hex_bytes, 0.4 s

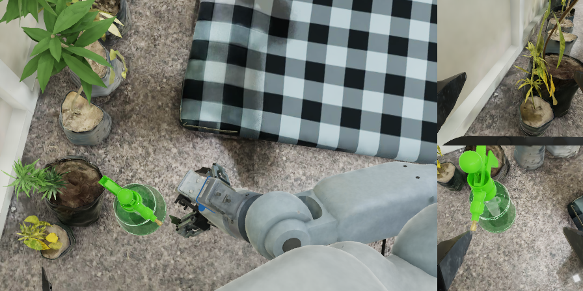R -65 1044 149, -51 82 27, 48 1 88, 92. L -383 1100 6, -22 28 93, 97 1 22, 101. Camera 1329, 0 97 23, 100 0 0

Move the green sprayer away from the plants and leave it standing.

8B26BE8378267AC7B6274800800800800800800000
